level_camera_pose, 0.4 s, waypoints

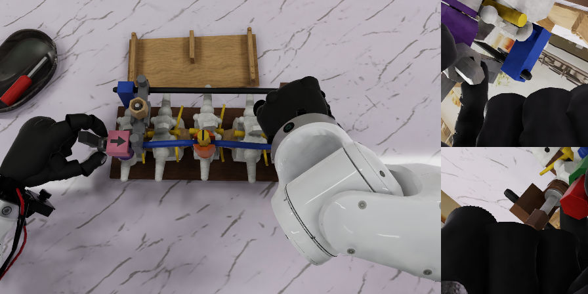R 87 565 230, 1 100 0, -3 0 -100, 12, tips -4 -130 203, -4 -148 196, -24 -125 103, -9 -127 94, 10 -120 89. L -195 600 233, 96 26 5, 2 -26 97, 19, tips 0 146 193, 2 165 187, -15 136 94, 0 135 82, 16 127 79. Camera 700, -2 93 36, 100 2 0
R522641307501600500497500400012t500500500i500500500m500500500r500500500l500500500 L451650308596526505502474597019t500500500i500500500m500500500r500500500l500500500

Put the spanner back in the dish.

R522641307501600499497500400000t499500500 L449650309596527506502474597000
